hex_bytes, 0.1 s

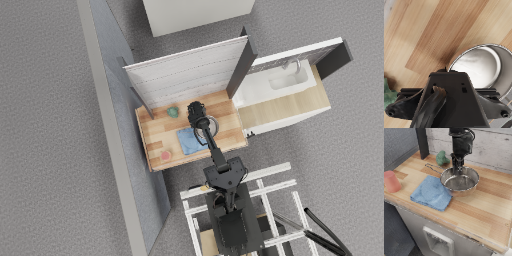R 28 940 181, 9 99 -8, 74 -12 -66, 5. Camera 988, 0 99 16, 100 0 0

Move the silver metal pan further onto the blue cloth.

7947F68098067E6865FFF
